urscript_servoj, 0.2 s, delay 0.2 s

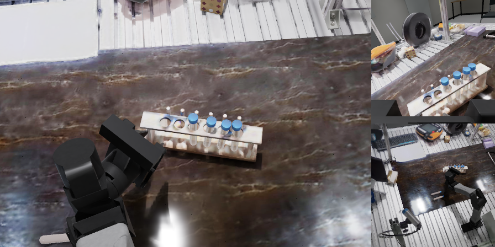R joints 17 110 68 18 53 32, 511 33 123, 77 -59 -24, -64 -74 -22, 33. Camera 149 6 805, 50 -5 -86, -9 -100 0
servoj([0.3046, 1.9174, 1.1924, 0.3197, 0.9224, 0.5548])
rq_move(140)

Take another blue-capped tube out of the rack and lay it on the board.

servoj([0.2924, 2.0706, 1.2792, 0.5445, 1.1279, 0.2799])
